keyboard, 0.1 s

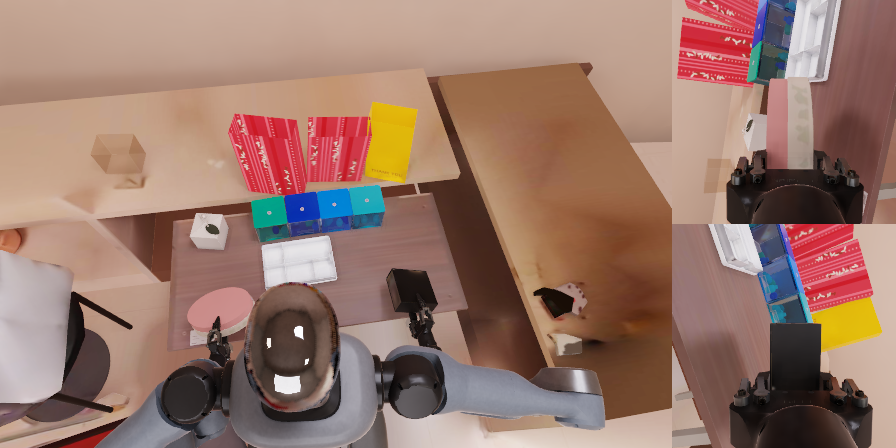R 271 1264 409, -11 27 95, 26 -92 29, 55. L -339 1253 329, -13 42 90, 22 90 -39, 53. Camera 1399, 1 88 48, 100 -1 0

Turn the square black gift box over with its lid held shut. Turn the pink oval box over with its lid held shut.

R> f3 s3 k1 e2 j7 x41 L> a1 f5 s2 i1 q3 l7 x41
